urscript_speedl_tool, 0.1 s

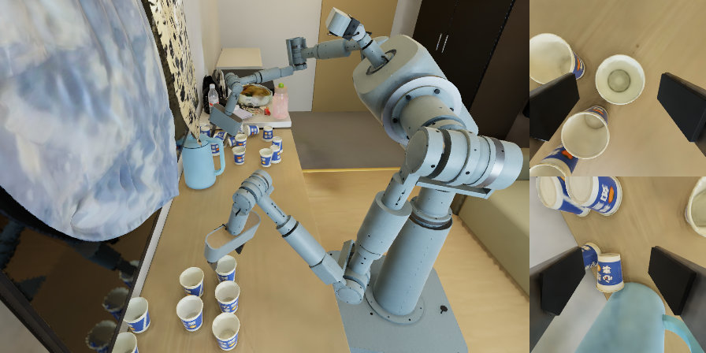R -236 676 1306, -38 91 17, 83 42 -37, 66. L -117 688 581, -23 93 27, 74 -1 67, 83. Camera 813, 0 57 83, 100 0 0

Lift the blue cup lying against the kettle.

speedl(in_tool([-0.045, -0.014, 0.032, 0.00, 0.00, 0.00]), a=5) # right
rq_move(68) # right
speedl(in_tool([0.000, 0.000, 0.000, 0.00, 0.00, 0.00]), a=5) # left
rq_move(14) # left
